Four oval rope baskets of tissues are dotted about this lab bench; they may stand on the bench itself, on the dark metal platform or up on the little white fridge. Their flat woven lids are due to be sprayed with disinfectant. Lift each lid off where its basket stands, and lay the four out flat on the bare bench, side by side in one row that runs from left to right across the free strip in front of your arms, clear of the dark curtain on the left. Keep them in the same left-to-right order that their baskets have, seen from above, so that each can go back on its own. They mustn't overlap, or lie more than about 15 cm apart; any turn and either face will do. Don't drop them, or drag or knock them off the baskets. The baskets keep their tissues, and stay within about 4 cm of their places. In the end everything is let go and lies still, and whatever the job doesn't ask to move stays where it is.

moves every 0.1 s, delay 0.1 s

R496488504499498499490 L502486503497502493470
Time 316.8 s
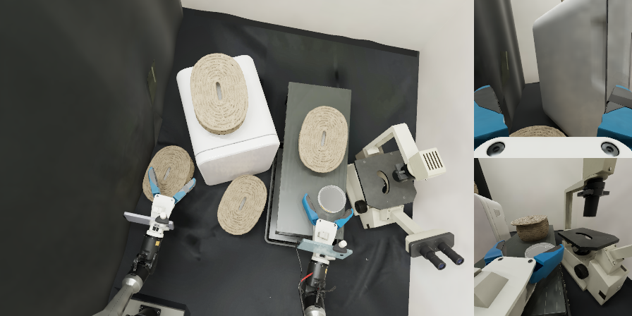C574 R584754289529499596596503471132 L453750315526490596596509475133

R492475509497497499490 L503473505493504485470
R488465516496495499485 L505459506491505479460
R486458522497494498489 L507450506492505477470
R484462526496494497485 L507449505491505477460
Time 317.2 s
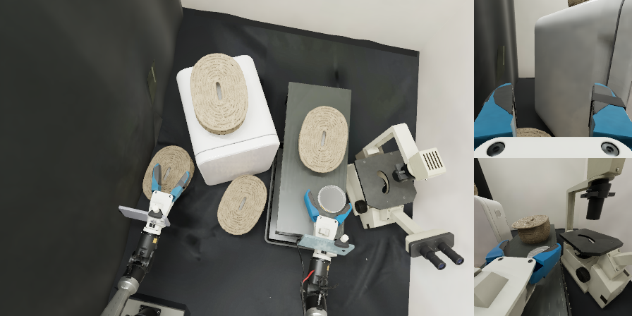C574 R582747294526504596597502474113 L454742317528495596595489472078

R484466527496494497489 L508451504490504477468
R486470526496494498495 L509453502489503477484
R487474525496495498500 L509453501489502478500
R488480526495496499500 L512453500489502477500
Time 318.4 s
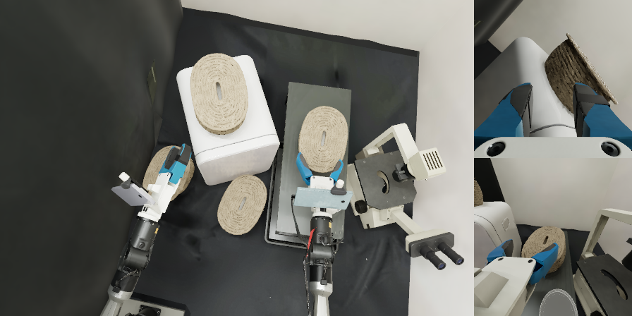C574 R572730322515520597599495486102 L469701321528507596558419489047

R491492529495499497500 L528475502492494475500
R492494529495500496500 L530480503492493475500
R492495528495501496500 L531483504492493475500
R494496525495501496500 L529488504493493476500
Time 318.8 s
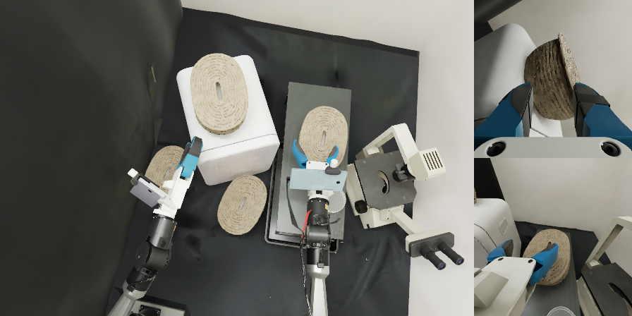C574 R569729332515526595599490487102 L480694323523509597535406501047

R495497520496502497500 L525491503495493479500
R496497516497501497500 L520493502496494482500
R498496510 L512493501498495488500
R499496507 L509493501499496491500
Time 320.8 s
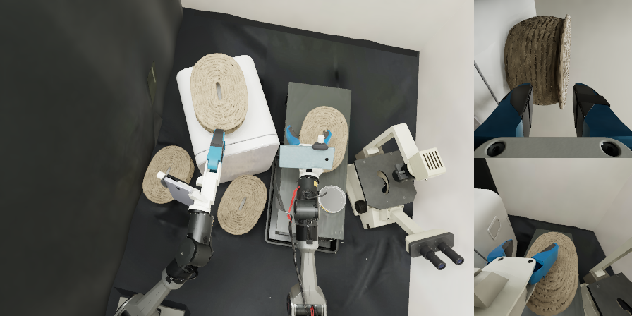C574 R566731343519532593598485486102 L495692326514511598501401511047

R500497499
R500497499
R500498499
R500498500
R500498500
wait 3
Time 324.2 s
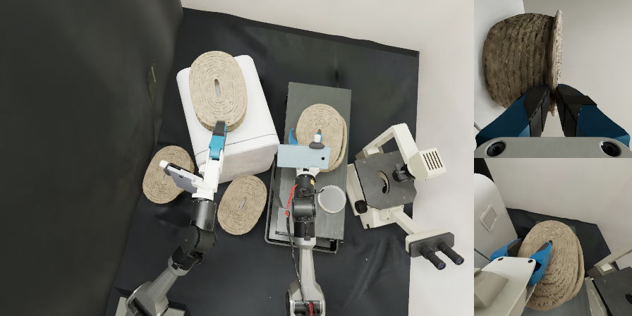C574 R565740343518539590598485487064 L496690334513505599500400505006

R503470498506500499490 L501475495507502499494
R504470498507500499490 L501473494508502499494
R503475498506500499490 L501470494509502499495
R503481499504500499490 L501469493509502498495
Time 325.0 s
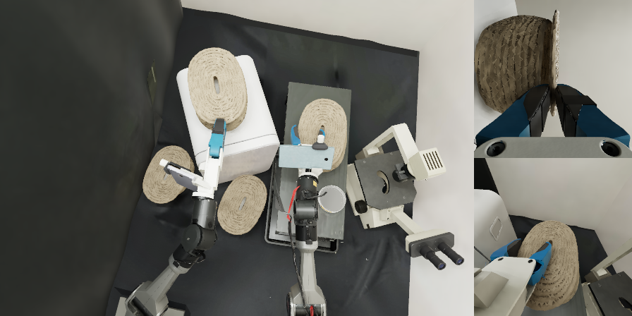C574 R566732343518533593598486486064 L495688335512501599500400501006

R501504500 L501473492506502499495
R500504500 L501474492506502499495
R500503500 L501477492505502499495
R500502501 L502484494504502499495
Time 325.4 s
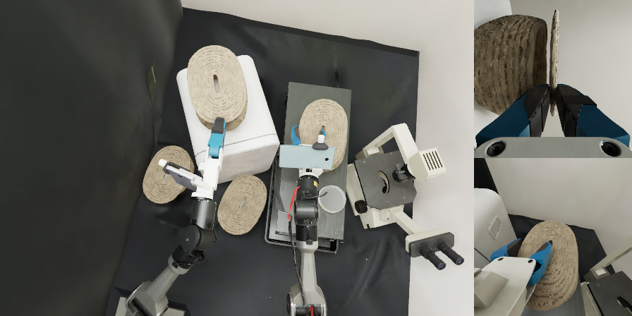C574 R566732342518534592598485486064 L496685335513498599499400498006

R499502501 L500489495
R499502500 L499492497
R499502500 L500498498
L500503500
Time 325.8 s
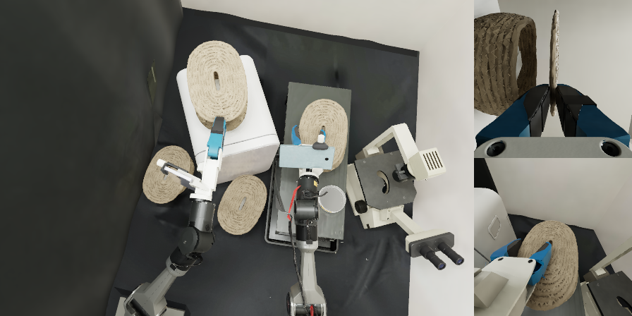C574 R566732343519534592598485486064 L496681333514494599498400495006

L501504501
L501503501
hold
hold
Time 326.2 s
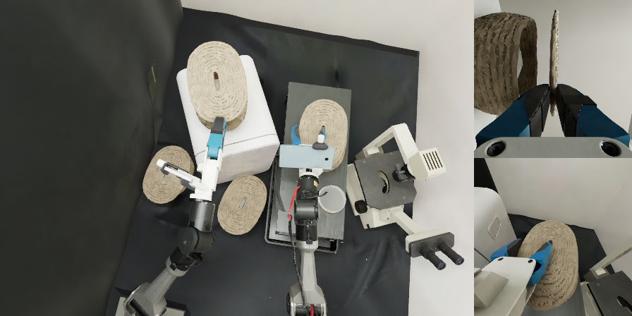C574 R566733342519534592598485486064 L496681333514495599498400495006

hold
hold
hold
hold
R504494487500501501506 L504496487500503502506
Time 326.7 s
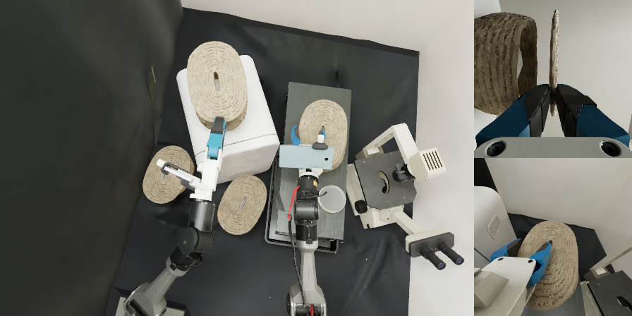C574 R566733342519534592598485486064 L496681333514495599498400495006

R508490473499502503500 L507490473500507504500
R509488473499502503500 L507488473500507504500
R513483468500503503500 L508485466501509504500
R514484463499504503500 L509487462500510504500
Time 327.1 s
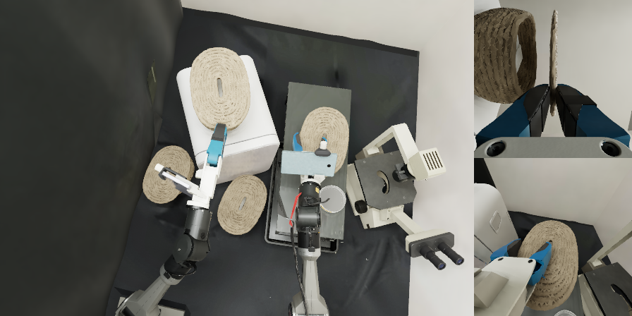C574 R568732334520537591598486485064 L497678326521496598501400495006

R513490462498504504500 L510491462500511504500
R513493460498504505500 L511494459500512504500
R515497458497504505500 L511496457500512505500
R514500459496504505500 L510497458500511505500
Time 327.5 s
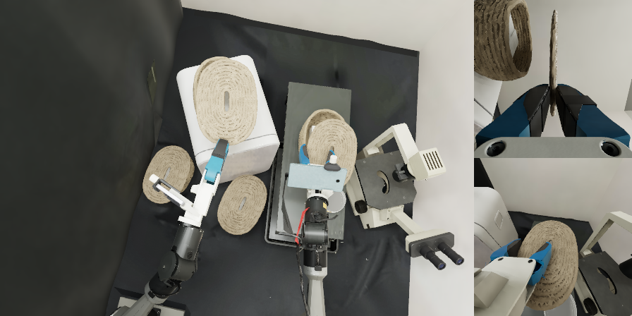C574 R572729321522540589598489481064 L499676312533498595505400496006

R513501459496504505500 L510499457499511504500
R513503458496504504500 L510502456499512504500
R512504461496504504500 L510504459499512504500
R512506460496504504500 L509507459499512504500
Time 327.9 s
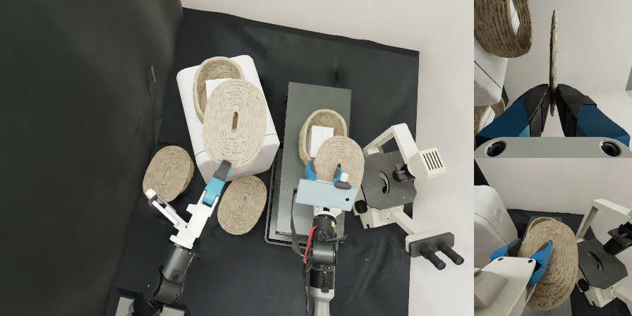C574 R576729308524544586597493477064 L501676298544501590509400496006

R512507459496504504500 L509509457498512504500
R511507461496504503500 L509510459498511504500
R511508461496504503500 L509514460497511504500
R511510460496504503500 L507519460496511504500
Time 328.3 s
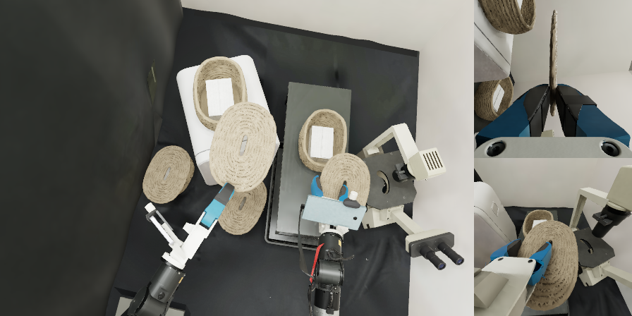C574 R579730295526548584596495473064 L503678285555504584513401497006

R510511461496504503500 L506522463495510504500
R510512460496504503500 L505526463494510504500
R510513460496504503500 L505528463494510505500
R509513462496504503500 L505528465494509505500
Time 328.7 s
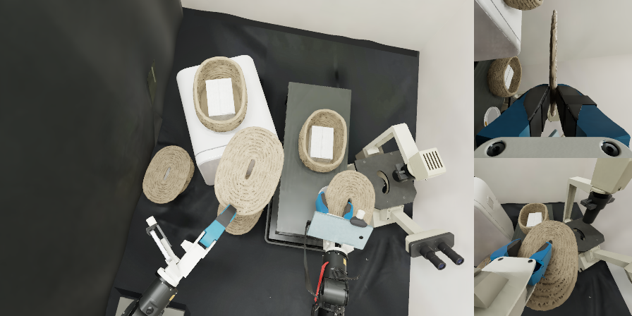C574 R583733282529551581595497468064 L504685272563511577516401500006

R509514461495504503500 L505529466493509505500
R509516460495505503500 L504531466493510505500
R509516462495505503500 L503531467493510505500
R509517462496505503500 L504533466493510505500
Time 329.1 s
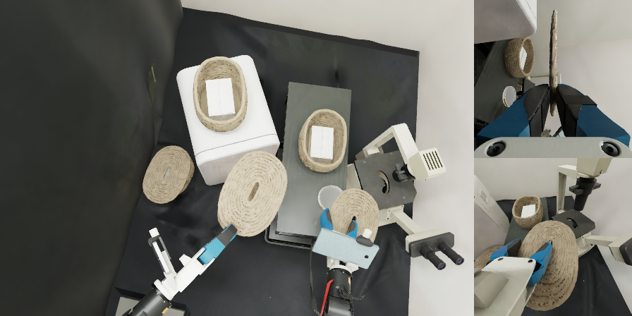C574 R586737269532555577593498463064 L505693261570519569522402505006

R509519461496505503500 L503534467492509505500
R507519463495504502500 L502532469493509505500
R507520463495505502500 L502533469492509505500
R508521463495505502500 L502535468492509505500
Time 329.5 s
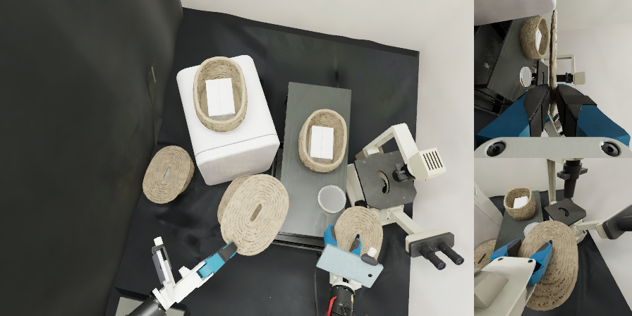C574 R589742257535558574591499458064 L505703251575527560527404509006

R508521464495505503500 L501535470492509505500
R507523464495505503500 L501537471492509505500
R506525464495505503500 L501538470492509505500
R505525466495505502500 L500536472493508505500
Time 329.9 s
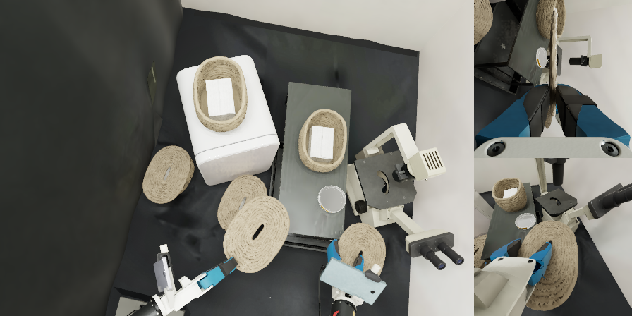C574 R592748245539561569588499452064 L504714241579536550534407514006

R506527467494505502500 L499537473493507505500
R506529468494505502500 L499538474492507505500
R505529469494505502500 L498538476492507505500
R504531470494505503500 L498540477493507505500
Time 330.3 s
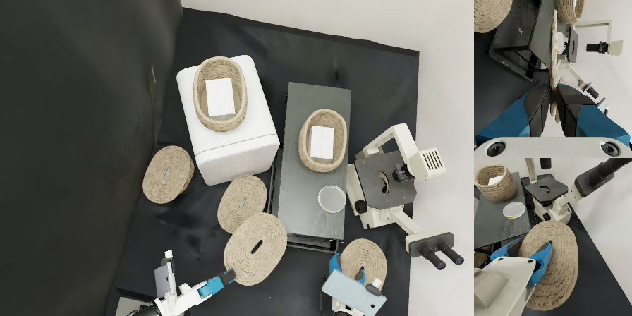C574 R595756235543565563584497447064 L503726233580544542540410517006

R504533471494505503500 L497541478493506505500
R503533473494504503500 L497540479493506505500
R502534475495504503500 L496540482494505505500
R502533476495504503500 L495542483494504505500
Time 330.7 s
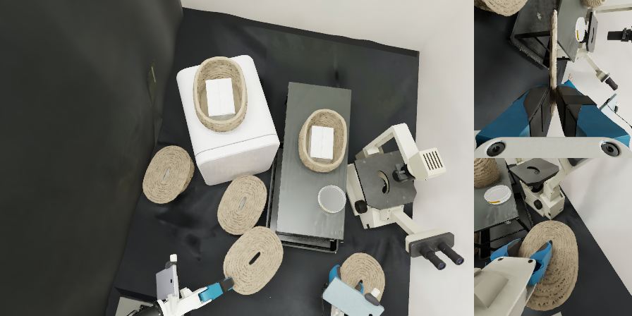C574 R596767225544570556581495442064 L502739227579550534546414520006

R503531478496504502500 L495541485495503504500
R503531479496504502500 L494541489496502504500
R502532480496503502500 L494540492497501503500
R502530483496503502500 L494535495498500502500
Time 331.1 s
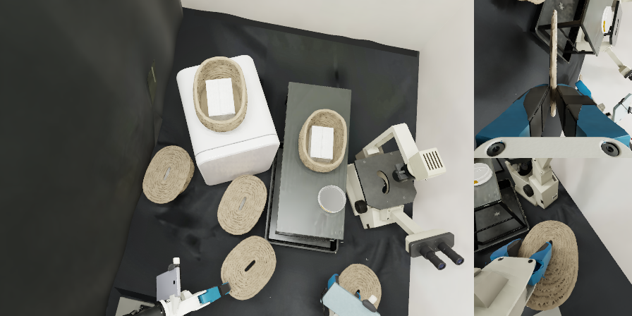C574 R597778217546574550578494438064 L498753223577557530553418522006

R501531485496503502500 L492535498499499502500
R501531486497503502500 L490536501500498502500
R501523490 L493525502
R500522495 L498526501
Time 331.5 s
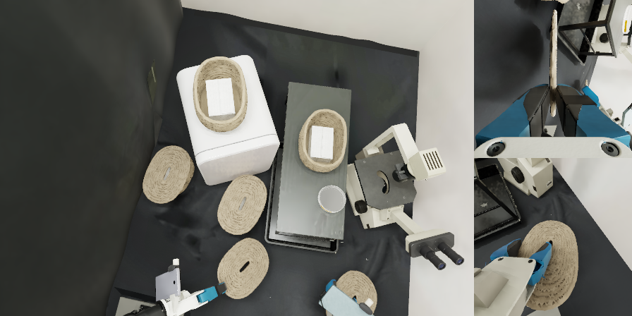C574 R597787212546576545576492436064 L495766222574560530556420523006

R499524500 L501528501
R500525501 L495533498499499500500
R499525501 L487536494498499502500
R499520500 L487528494497499503500
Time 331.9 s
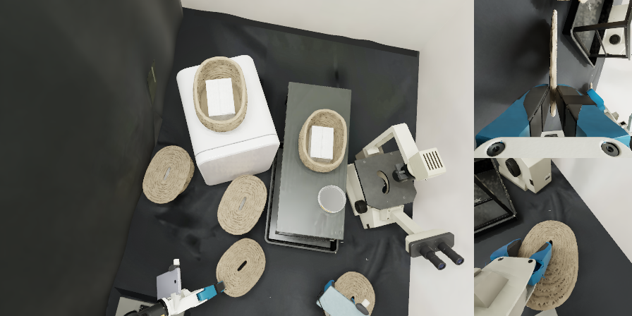C574 R598793212547575547576492436064 L493775222574560531555420522007

R499519500 L486533493496500504500
R499519500 L484542490495500506500
R499516499 L485542489495501506500
R497517498 L486545488494501507500
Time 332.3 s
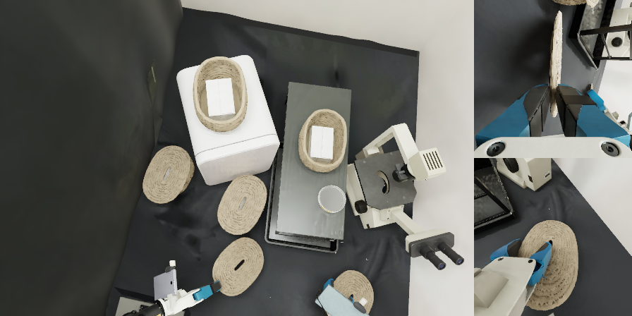C574 R599797213548573548576492436064 L490780222573559534555419522007

R495518497498500503500 L487546487493501508506
R494518496498500503500 L488546486492501508500
R493517496497500504500 L489541486492501507500
R493516496497500504500 L491538486492502507500
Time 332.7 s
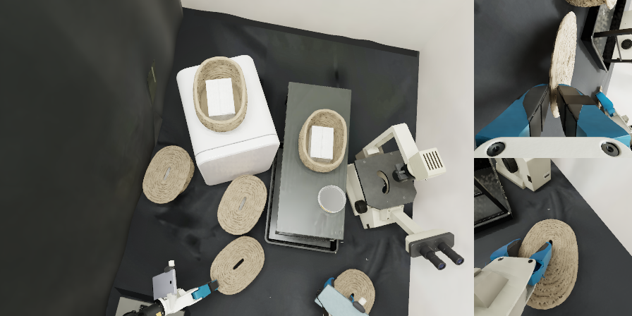C574 R600799213550572548576491436064 L488787222571561534557421522008

R492515495497500505500 L492537486492502507500
R492515495497500505500 L492536486492502507506
R491515495497500505500 L492535485492501506500
R491515495497500505500 L492534485492501506500
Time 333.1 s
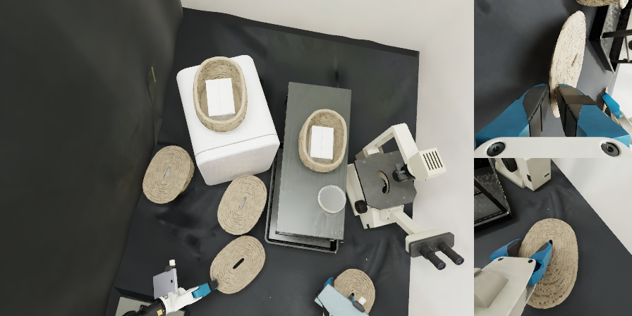C574 R600799213549572548576491436064 L487791222570563533559422523009

R492515495497500505500 L493532485493501506500
R491515495497500505500 L494531486493502506500
R491515495497500505500 L493529486493502506506
R491514494497500505500 L493526485493502505500
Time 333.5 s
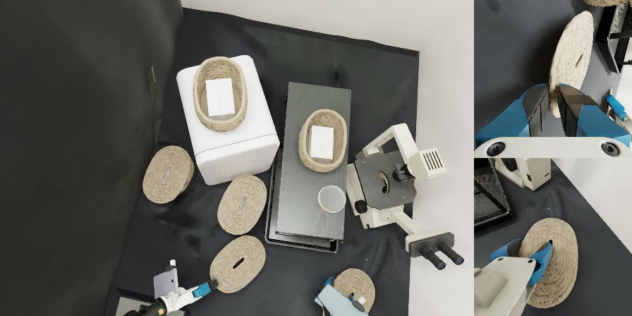C574 R600800213549572549576491436064 L487794222569564534560423523010

R491514494497500505500 L494524484493502505500
R491513494497500505500 L494522485493502505500
R491513494497500505500 L494522486493502505500
R492512495497500504500 L494522485493502505500
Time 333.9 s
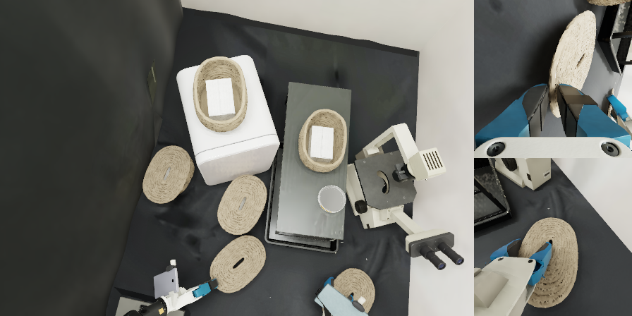C574 R600800213549572548576491436064 L486795222569565533560424524010

R493511495497500504500 L495518486494502504500
R494508496498500503500 L496513488495502503500
R495505498 L498507492497501502500
R497503499 L499503495
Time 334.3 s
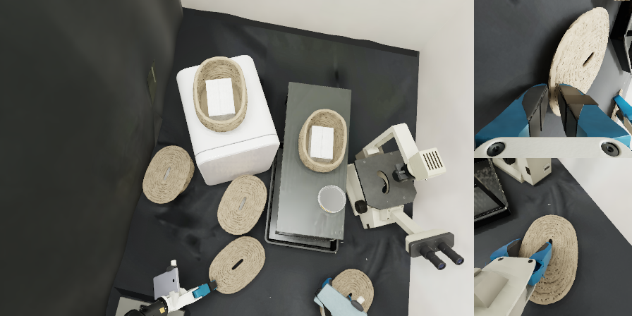C574 R598803212547575547576492436064 L485800220567568530563427527011

hold
L501498500
L501497502
L501497502
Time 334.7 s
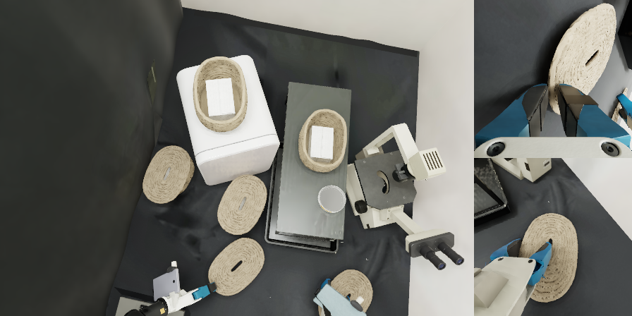C574 R598803212546575546576492436064 L485801218566570528564428528011

R501498501 L501497502
R501498501 L501497502
L501497502
L501497502
L501497502
L501497502
R501499500500500500514 L501497502501500499520
R501499501500500500509 L501498502500500499520
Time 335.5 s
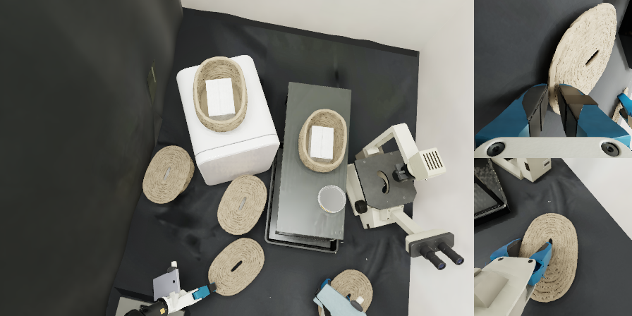C574 R597804212546576546576493436069 L484801218566570528564428527019

R502498501 L501498502501500499510
R503497502 L501497503
R503496502 L501498502
R503497502 L501498502
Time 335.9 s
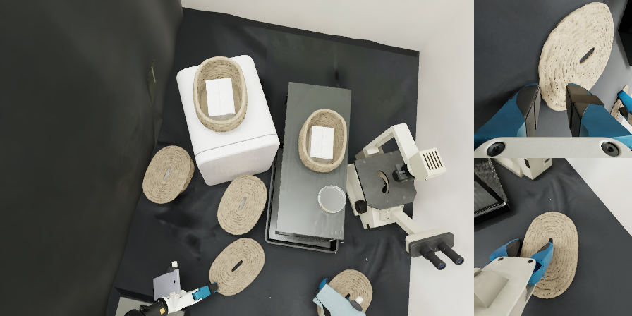C574 R597804211545576546577493436073 L485801218566570527565428526029

R503497502 L501498502
R503489502 L491495498
R502481502 L481491494
R500472500 L481481491
R499466498 L485473488499502502500
R498462497 L488476506502497501506
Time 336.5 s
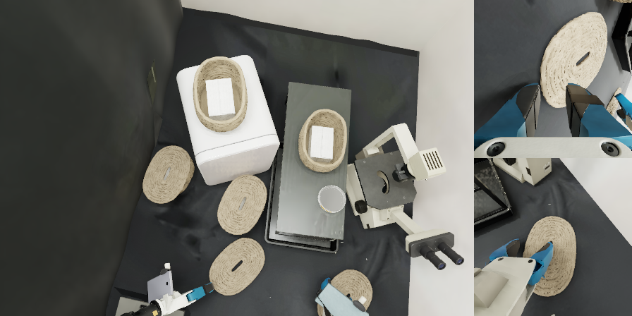C574 R598797212545576546576493436073 L480795217567568529563427527029

R498461497 L488484524504489499506
R498460496 L488493536506485497500
R497460496 L488494543507483496500
R497474496 L486496545507482495500
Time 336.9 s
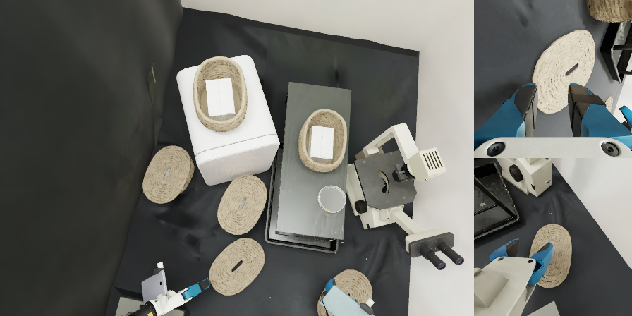C574 R598783213545576546577493436073 L477791225564565540557424531035

R498488496 L486496545507482495500
R498498496 L485497544507482495505
R498499497 L484497544507482495505
R499498497 L482497543506482495500
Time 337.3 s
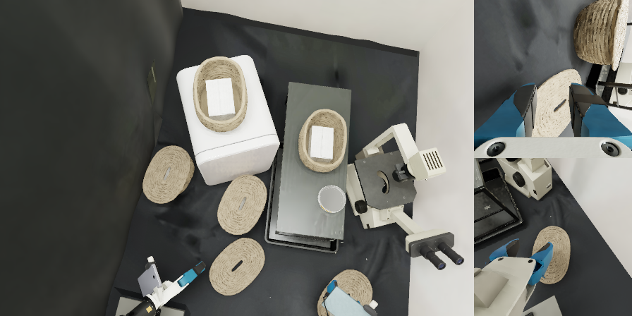C574 R597780212545577546576493436073 L472790240558558558546419535039

R499498498 L481497542506482495500
R500498498 L480496541507482495500
L479495540507482495500
L477493539507482495505
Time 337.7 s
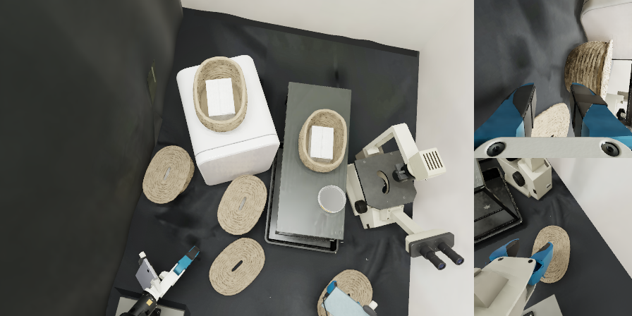C574 R597780212545577546576493436073 L466789253548551572535414537039

L476492538507482495505
L475491537507482494500
L474490536507482494500
L474489535508482495500
